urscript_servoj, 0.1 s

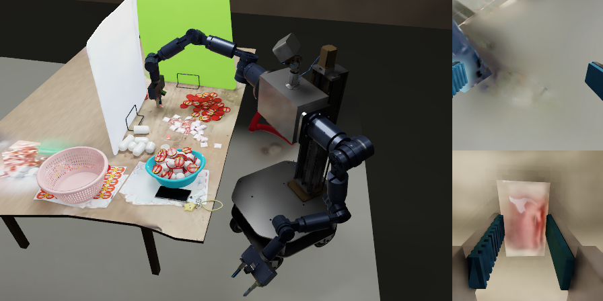R joints 16 41 107 48 145 -59 15, 479 -732 20, 0 0 -100, 64 77 0, 31. L joints -77 -91 105 -102 20 45 -22, 567 424 -198, 73 2 -69, 2 -100 -1, 92. Torso joints 416. Base. Head -52 41. Camera 1003 1107 1266, -36 -67 -66, -88 47 0
servoj([0.2815, 0.7089, 1.8683, 0.8425, 2.5394, -1.0293, 0.2565]) # right
rq_move(170) # right
servoj([-1.3459, -1.5801, 1.8370, -1.7783, 0.3541, 0.7909, -0.3902]) # left
rq_move(0) # left
set_torso([0.416])
set_base([0.000, 0.000, 0.0000])
set_head([-0.8991, 0.7197])

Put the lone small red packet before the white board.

servoj([0.2653, 0.7089, 1.8727, 0.8426, 2.5434, -1.0195, 0.2565]) # right
rq_move(178) # right
rq_move(1) # left
set_base([0.000, 0.000, -0.0001])
set_head([-0.8976, 0.7191])
